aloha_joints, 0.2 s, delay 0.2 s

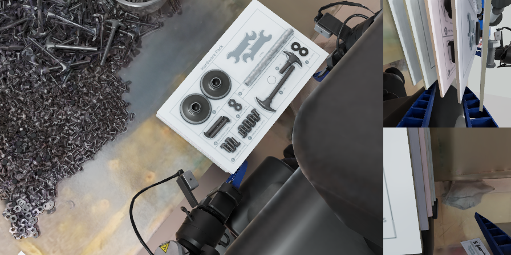R joints 22 -69 32 -111 152 -37 132, 119 -394 27, 19 -1 -98, 0 -100 1, 102. L joints 9 26 -42 -75 -63 -44 -40, 107 -30 42, 12 -93 -35, -4 -36 93, 40. Camera 152 99 1002, 12 -13 -99, -74 -67 0
[0.157, 0.452, -0.725, -1.304, -1.106, -0.770, -0.704, 0.40, 0.389, -1.202, 0.566, -1.931, 2.652, -0.646, 2.296, 1.00]

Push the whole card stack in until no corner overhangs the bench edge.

[0.203, 0.411, -0.675, -1.305, -1.070, -0.736, -0.675, 0.39, 0.303, -1.205, 0.578, -1.920, 2.586, -0.692, 2.273, 1.00]
